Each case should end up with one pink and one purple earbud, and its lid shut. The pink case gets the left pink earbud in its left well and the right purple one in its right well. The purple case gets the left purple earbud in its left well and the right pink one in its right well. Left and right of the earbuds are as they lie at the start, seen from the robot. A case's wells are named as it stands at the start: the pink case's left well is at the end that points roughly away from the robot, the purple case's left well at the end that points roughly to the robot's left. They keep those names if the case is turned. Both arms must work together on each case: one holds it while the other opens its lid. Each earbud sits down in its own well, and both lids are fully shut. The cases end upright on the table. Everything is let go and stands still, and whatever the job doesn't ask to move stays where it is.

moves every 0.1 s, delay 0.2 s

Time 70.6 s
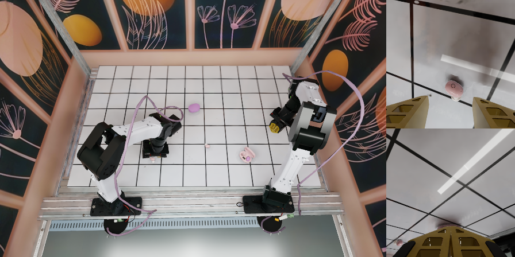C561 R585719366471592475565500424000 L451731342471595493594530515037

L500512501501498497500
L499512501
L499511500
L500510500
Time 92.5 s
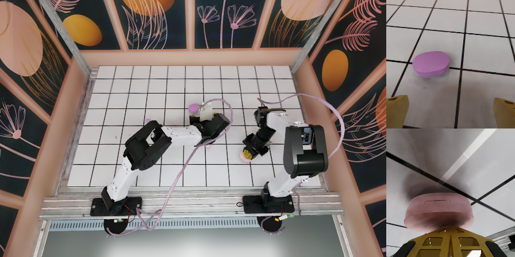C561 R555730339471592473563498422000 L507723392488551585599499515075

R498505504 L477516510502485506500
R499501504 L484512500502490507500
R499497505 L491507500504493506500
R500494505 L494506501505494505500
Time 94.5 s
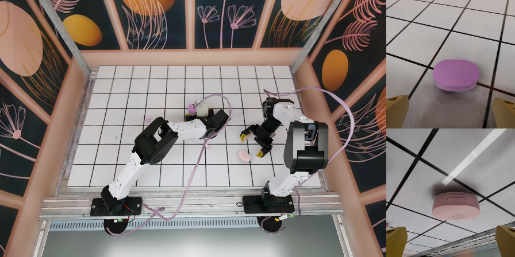C561 R558723347466591477563504422078 L500728398469548582594503534075

R503490491493499502500 L501498500
R503491491494499501500 L501498500
R502494490494499501500 L501498500
R500496490495500500500 L501498500
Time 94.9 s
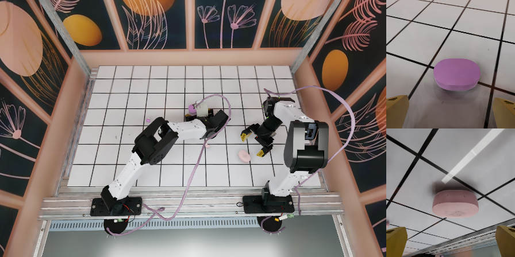C561 R559721348465590475563503423078 L500728398469548582594503534075

R500497493496500500500 L501498500
R500499496 L501498500
L501498500
L501498500
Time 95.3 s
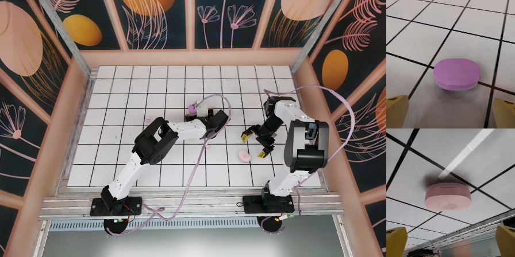C561 R559720345464589471564500423078 L500728398469548582594504533075

L500497500
L500497500
R504491504 L499505508
R508483507 L499513517
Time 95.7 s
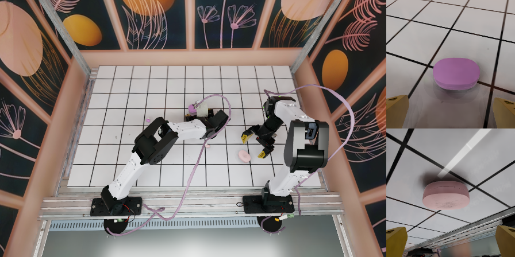C561 R559720345464589470564500423078 L500728398469549582594503533075

R505476519501503499500 L499517519
R501475526500505499500 L497521521
R497479524499505498500 L497524520
R493486526497507498500 L499527517
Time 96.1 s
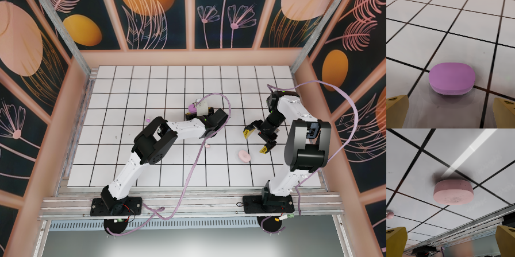C561 R560714352464590474563503422078 L500727401471548583595501532075

R488491529496509498500 L500527515
R486495531497509498500 L500525513
R482498533498509498500 L500521511
R481499534498509498500 L501519509
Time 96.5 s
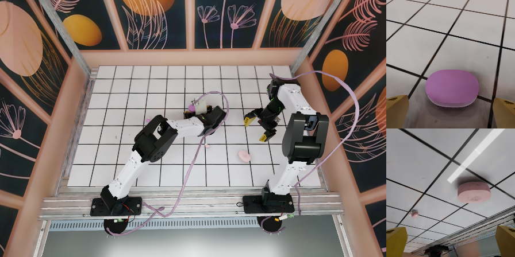C561 R560710361464590477558502419078 L499730403471548583595502532075

R482500534498509498500 L501518507
R481503536498510498500 L501519506
R480504536498510498500 L501519506
R480505534499510498500 L501519506
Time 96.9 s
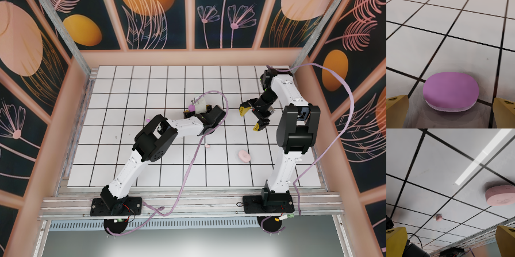C561 R555710375464591480552502415078 L499730405471548583595501532075

R479507534499510498500 L499518504
R479509532499510498500 L498513502
R480510532499509499500 L499505501
R484508521498507499500
